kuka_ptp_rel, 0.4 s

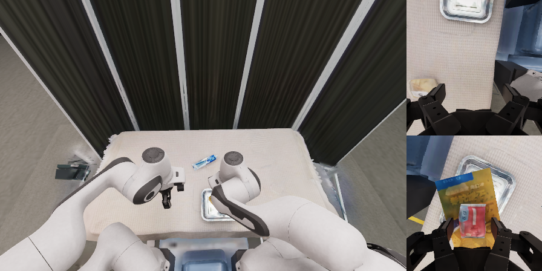R joints 30 -36 -3 -168 -3 132 -131, 278 -111 204, 0 -1 -100, 90 43 0, 55. L joints -38 -59 15 -167 14 109 3, 237 153 278, 0 0 -100, -99 -14 1, 85. Camera -84 -8 1099, 63 1 -78, 1 -100 0

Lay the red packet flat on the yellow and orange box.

R: PTP_REL {A1 0.11, A2 -5.79, A3 0.23, A4 4.64, A5 0.23, A6 -10.40, A7 -0.04}
R: GRIP(85.0)
